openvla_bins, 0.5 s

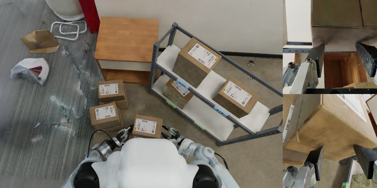R 131 224 1202, -69 -38 62, 12 -90 -41, 47. L -54 209 1209, 73 -54 41, -6 55 83, 47. Camera 1519, 1 -34 -94

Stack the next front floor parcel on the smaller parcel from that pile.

196 77 63 129 124 139 119 198 67 67 127 147 165 116
